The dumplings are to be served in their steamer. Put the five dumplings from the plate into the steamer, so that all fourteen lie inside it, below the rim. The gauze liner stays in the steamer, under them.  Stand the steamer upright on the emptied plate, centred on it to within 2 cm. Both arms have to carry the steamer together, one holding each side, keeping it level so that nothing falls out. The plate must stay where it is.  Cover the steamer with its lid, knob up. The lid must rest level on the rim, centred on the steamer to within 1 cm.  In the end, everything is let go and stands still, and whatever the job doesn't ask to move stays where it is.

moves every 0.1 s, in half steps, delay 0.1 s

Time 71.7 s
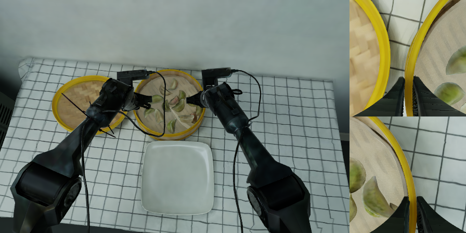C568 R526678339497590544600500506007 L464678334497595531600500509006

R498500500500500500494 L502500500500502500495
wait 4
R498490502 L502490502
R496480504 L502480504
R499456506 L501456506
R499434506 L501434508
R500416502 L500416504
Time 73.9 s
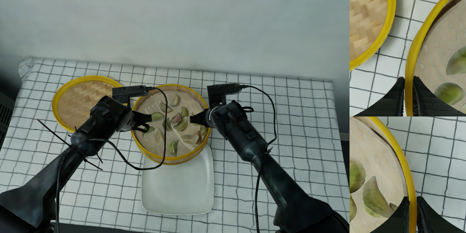C568 R528666314498592540600500506007 L466665308496596527600501509006

R510476427510500503494 L514478429508500497495
R512478425510500501494 L514480427508500497495
R510480427508498501494 L512482429508500497495
R510482427508498501494 L512484427508500497495
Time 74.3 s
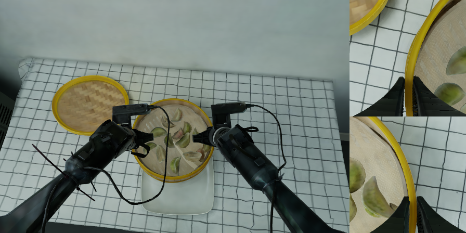C568 R530666300498592540600500506007 L468665295496596528600501508006

R510484425508498501494 L513486423506500497495
R510486427508498501494 L512486427506500497495
R508492433508498501494 L512492433506500497495
R507496443508498503494 L511498441506500497495
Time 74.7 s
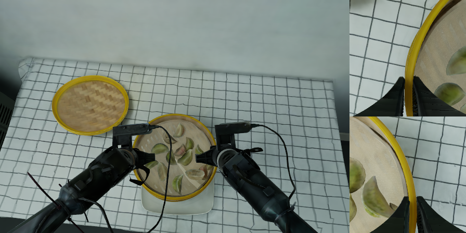C568 R532667285498591541600500506007 L469666280496596528600501508006

R506500451508498503494 L510500451506500497495
R505496465508498501494 L507498465506500497495
R502498480508498501494 L506500477506500497495
R501500488508498501494 L505502488506498497495
